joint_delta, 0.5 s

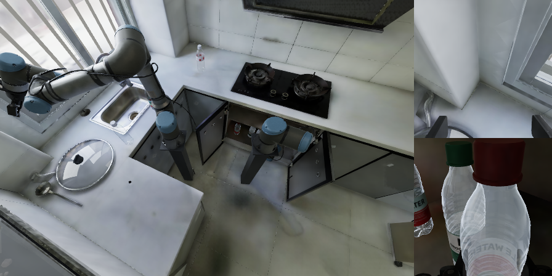R joints -113 -232 -36 51 134 -28, 463 -450 127, 81 40 -42, 44 -90 1, 56. L joints 20 -95 -95 -41 85 7, -77 987 1101, -11 63 -77, 98 18 0, 88. Camera -551 0 1698, 51 7 -86, 7 -100 -4

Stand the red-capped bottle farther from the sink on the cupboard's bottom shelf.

R451503543429530469460 L500500500500500500501
